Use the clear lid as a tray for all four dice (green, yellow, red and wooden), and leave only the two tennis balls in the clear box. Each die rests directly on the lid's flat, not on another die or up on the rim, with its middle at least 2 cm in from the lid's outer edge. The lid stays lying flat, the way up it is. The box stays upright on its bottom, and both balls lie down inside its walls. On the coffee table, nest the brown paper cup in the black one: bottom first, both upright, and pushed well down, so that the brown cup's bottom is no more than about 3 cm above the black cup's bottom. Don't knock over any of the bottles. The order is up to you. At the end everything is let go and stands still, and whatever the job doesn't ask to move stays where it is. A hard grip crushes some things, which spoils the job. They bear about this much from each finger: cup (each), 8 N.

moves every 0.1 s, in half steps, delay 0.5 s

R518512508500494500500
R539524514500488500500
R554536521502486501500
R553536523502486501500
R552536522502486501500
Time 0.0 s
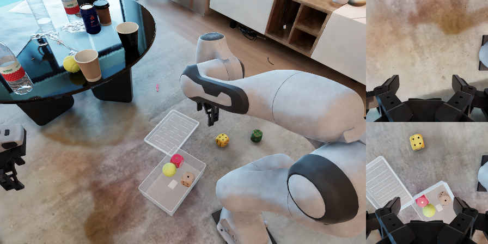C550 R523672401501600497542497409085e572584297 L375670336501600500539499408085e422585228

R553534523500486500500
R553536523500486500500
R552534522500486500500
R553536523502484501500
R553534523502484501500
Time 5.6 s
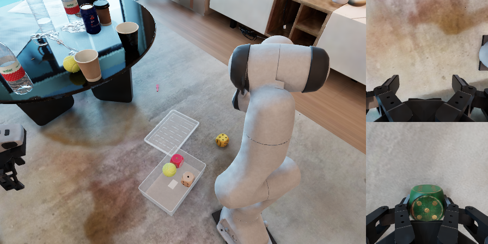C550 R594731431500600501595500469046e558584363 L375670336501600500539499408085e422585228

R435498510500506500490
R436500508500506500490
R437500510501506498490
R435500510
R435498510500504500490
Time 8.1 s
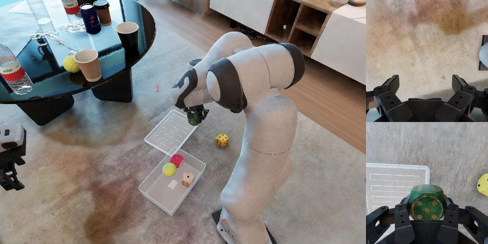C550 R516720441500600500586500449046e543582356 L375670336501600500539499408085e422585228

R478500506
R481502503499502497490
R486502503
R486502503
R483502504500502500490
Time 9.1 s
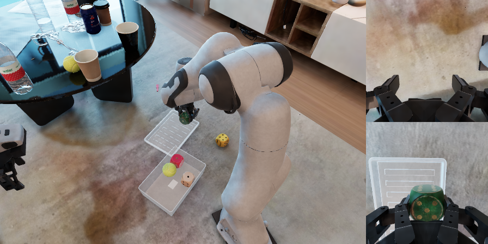C550 R504719443500600500584500446046e538584358 L375670336501600500539499408085e422585228

hold
R498520504
R498538506
R496554505
R496554505
R498544504
R498538504
R499532502
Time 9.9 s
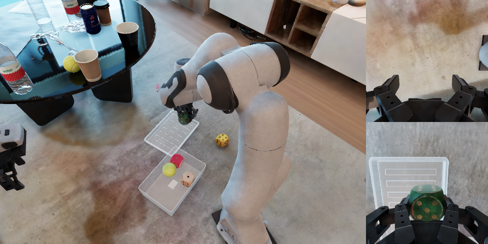C550 R504723443500600500584499446046e536586360 L375670336501600500539499408085e422585228

R497530503
R498516504502500501523
R498502504502500501523
R498496499500500500523
R499498497500500500516
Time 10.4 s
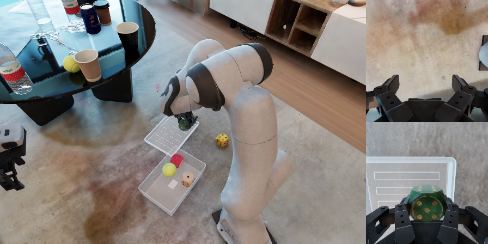C550 R504734444501600500584499446046e531590366 L375670336501600500539499408085e422585228

R499476497500500500507
R500450500
R503420497
R504412495
R520428489498502499516
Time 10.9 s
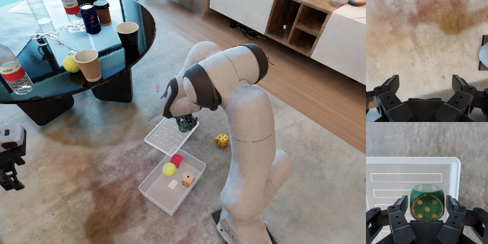C550 R503737444500600500584500445069e531591366 L375670336501600500539499408085e422585228

R534446482498506499516
R554478475500508500513
R558494470501508498500
R561506469501508498500
R558504475500510500500
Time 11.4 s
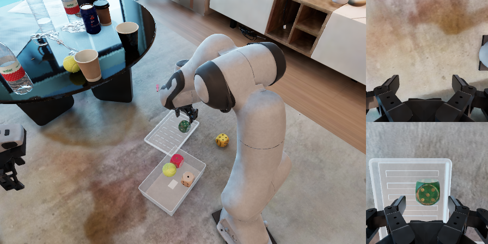C550 R504721444500600500584501445070e537585359 L375670336501600500539499408085e422585228

R558500475502510501500
R562502472502508501500
R558502470500508500500
R557502472500510500500
R558500475501510498500
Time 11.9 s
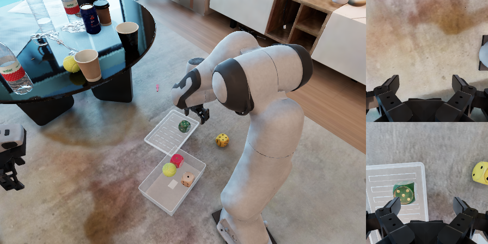C550 R517717438500600500579500439085e546580352 L375670336501600500539499408085e422585228

R557502472503510499500
R534502482
R530502486500504500500
R530502486500506500500
R539502484500506500500
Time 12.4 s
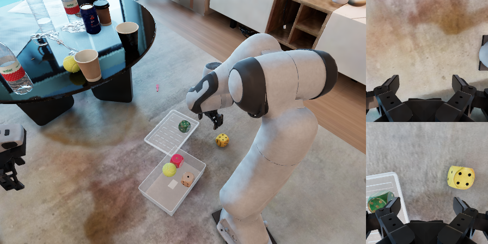C550 R534717430500600500572500431085e555578346 L375670336501600500539499408085e422585228

R523498488
R513500490500502500500
R516500494500504500500
R519500491
R517498492500502500500
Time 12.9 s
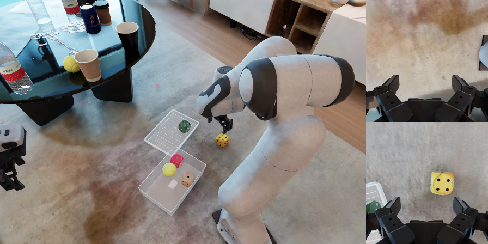C550 R543718426500600500568500427085e559577342 L375670336501600500539499408085e422585228

R512500492500502500500
R514502493
R514500493500504500500
R509500495
R505498498
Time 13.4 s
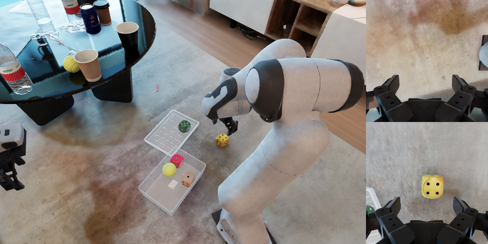C550 R548718424500600500566500425085e562577339 L375670336501600500539499408085e422585228

hold
hold
hold
hold
R500522500
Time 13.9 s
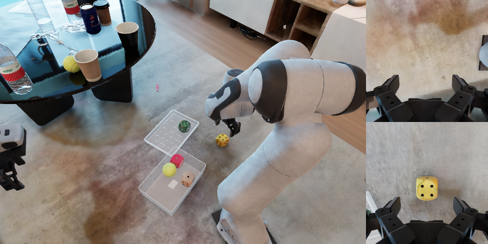C550 R551718423500600500564500423085e562577340 L375670336501600500539499408085e422585228

R502544501
R501562503
R498562506
R498554506
R498550504
R498540504502498501460
R498534504502498501460
R500518504500500500460
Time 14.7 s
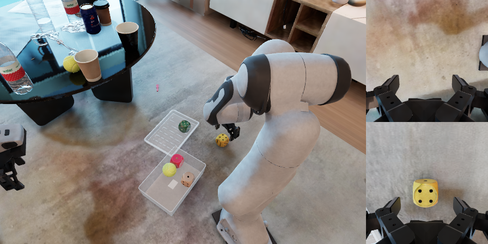C550 R551727422500600499564499423085e558578347 L375670336501600500539499408085e422585228

R500508504500500500460
R497498503500500500460
R498500499500500500460
R498500499500500500460
R500500500500500500460
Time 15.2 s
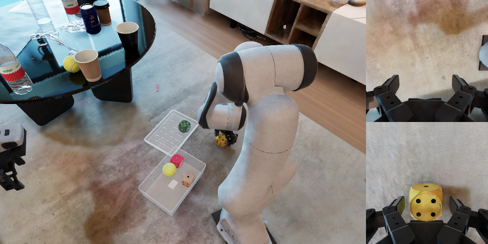C550 R551738422500600500565500424063e549582358 L375670336501600500539499408085e422585228

R500474500500500500460
R500448500
R488424503
R480424507
R473450512499484497490
